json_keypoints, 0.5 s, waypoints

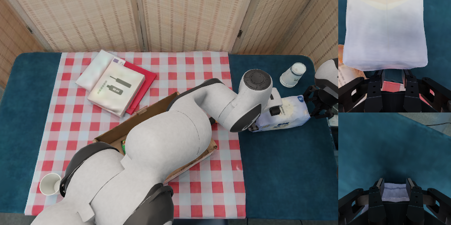R 595 -575 40, -5 19 -98, -95 -31 -1, 40. L 542 -329 55, 4 -24 -97, -99 -17 0, 32. Camera 217 -30 869, 40 1 -92, 1 -100 -1
{"right": {"points": [601.5, -597.1, 158.0, 623.8, -565.3, 40.6, 566.8, -584.0, 40.0]}, "left": {"points": [537.9, -300.6, 171.6, 517.0, -333.4, 55.1, 568.0, -324.7, 55.0]}}

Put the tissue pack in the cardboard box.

{"right": {"points": [595.6, -583.8, 208.6, 617.8, -555.3, 90.3, 560.6, -574.1, 90.3]}, "left": {"points": [538.9, -307.2, 215.2, 519.2, -342.1, 99.2, 570.0, -331.8, 99.0]}}
